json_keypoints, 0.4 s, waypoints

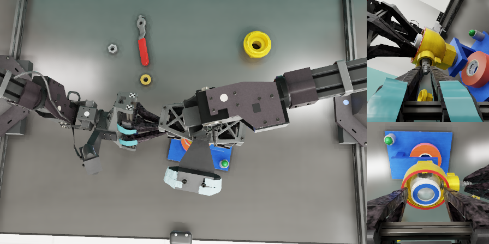R -95 -34 161, -1 1 -100, 15 99 0, 51. L -86 38 135, -12 -99 -1, -42 6 -90, 11. Camera -194 5 811, 18 -1 -98, 3 -100 1
{"right": {"points": [-93.5, -34.1, 281.1, -100.2, -68.8, 161.0, -89.2, 1.7, 161.2]}, "left": {"points": [-71.3, 157.1, 136.7, -92.2, 38.9, 121.2, -79.2, 37.0, 149.1]}}

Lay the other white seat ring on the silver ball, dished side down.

{"right": {"points": [-92.6, -33.6, 293.7, -99.1, -69.5, 173.6, -87.9, 2.7, 173.7]}, "left": {"points": [-71.3, 157.0, 136.5, -89.9, 38.5, 126.2, -81.5, 37.3, 144.3]}}
